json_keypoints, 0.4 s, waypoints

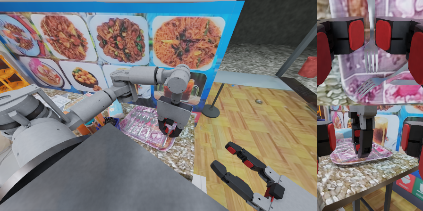R 450 -87 177, 27 96 1, 96 -27 1, 106. L 492 210 27, -1 6 -100, -11 99 6, 10. Base. Head 35 43. Camera 123 32 665, 60 42 -68, 58 -82 0
{"right": {"points": [418.2, -203.1, 176.6, 389.4, -70.7, 176.8, 510.8, -104.2, 177.8]}, "left": {"points": [492.9, 202.8, 146.3, 490.3, 225.0, 27.5, 493.6, 195.0, 25.6]}, "base": [0.0, 0.0, 0.000], "head": [0.611, 0.751]}

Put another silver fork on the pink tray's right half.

{"right": {"points": [418.1, -202.9, 176.7, 389.3, -70.4, 177.1, 510.8, -104.0, 178.0]}, "left": {"points": [493.9, 203.3, 155.7, 489.0, 246.2, 38.1, 497.0, 174.8, 33.7]}, "head": [0.610, 0.749]}
